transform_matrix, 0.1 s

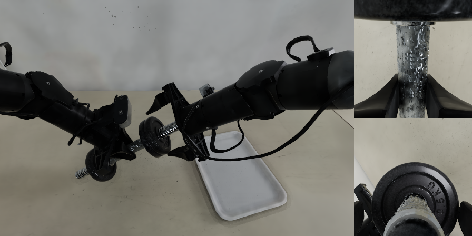R 289 18 184, 27 71 -66, -55 -44 -70, 99. L 286 105 120, 14 -50 -85, -99 -14 -7, 24. Camera 16 -12 471, 74 0 -67, -1 -100 -1
right matrix: 0.788 -0.554 0.267 0.289 -0.552 -0.445 0.706 0.018 -0.273 -0.704 -0.656 0.184; gripper: 0.099
left matrix: 0.086 -0.987 0.138 0.286 -0.852 -0.145 -0.503 0.105 0.516 -0.074 -0.853 0.120; gripper: 0.024

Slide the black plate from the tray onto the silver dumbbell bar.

right matrix: 0.789 -0.557 0.259 0.288 -0.552 -0.458 0.696 0.015 -0.269 -0.693 -0.669 0.177; gripper: 0.100
left matrix: 0.070 -0.989 0.134 0.283 -0.850 -0.129 -0.510 0.103 0.522 -0.078 -0.850 0.122; gripper: 0.000
